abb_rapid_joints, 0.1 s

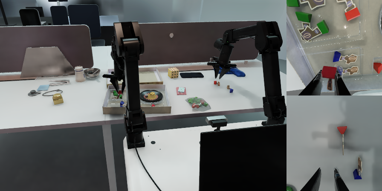R joints 6 114 99 -68 -5 10, 403 -237 77, 4 10 -99, -6 -99 -10, 23. L joints 7 95 73 -65 -3 26, 301 344 80, -2 4 -100, -31 -95 -4, 21. Camera -619 366 559, 87 -13 -48, -15 -99 0
T_ROB_R: MoveAbsJ [6.3,114.3,98.8,-68.2,-4.8,10.1], vmax, fine, tool0;
T_ROB_R: g_MoveTo 23.0;
T_ROB_L: MoveAbsJ [6.8,94.6,73.2,-65.3,-3.1,25.6], vmax, fine, tool0;
T_ROB_L: g_MoveTo 21.2;

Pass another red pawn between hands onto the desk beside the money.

T_ROB_R: MoveAbsJ [7.9,108.1,91.6,-63.2,-8.5,14.9], vmax, fine, tool0;
T_ROB_R: g_MoveTo 23.9;
T_ROB_L: MoveAbsJ [2.4,94.9,75.4,-69.2,0.2,22.3], vmax, fine, tool0;
T_ROB_L: g_MoveTo 8.5;
